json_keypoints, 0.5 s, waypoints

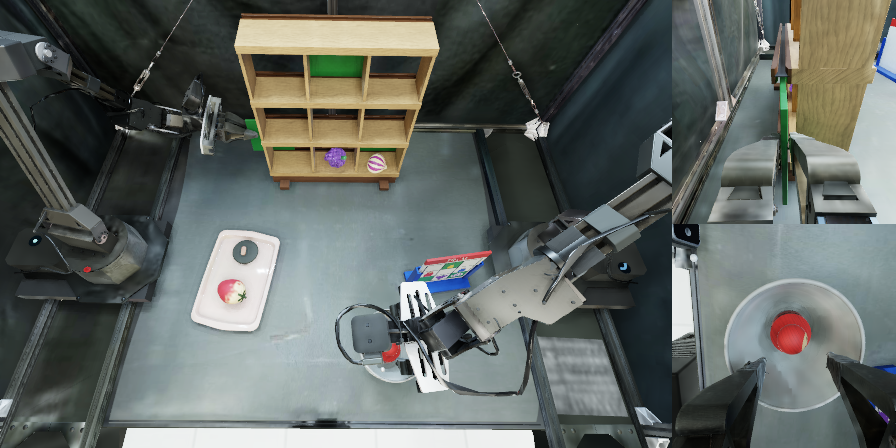R -184 -123 134, -2 24 -97, 99 10 0, 46. L 306 191 108, 2 -98 -20, -100 -1 -1, 5. Camera -259 -7 723, 46 -1 -89, 1 -100 2
{"right": {"points": [-181.4, -152.0, 250.8, -216.8, -126.5, 134.3, -151.6, -119.8, 134.5]}, "left": {"points": [304.5, 308.9, 131.2, 293.8, 191.0, 107.5, 319.0, 191.4, 107.7]}}

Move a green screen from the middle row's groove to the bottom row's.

{"right": {"points": [-181.5, -151.6, 251.7, -216.5, -125.8, 135.0, -150.5, -119.3, 135.5]}, "left": {"points": [307.9, 290.0, 128.6, 297.5, 172.3, 104.5, 319.9, 172.5, 104.5]}}
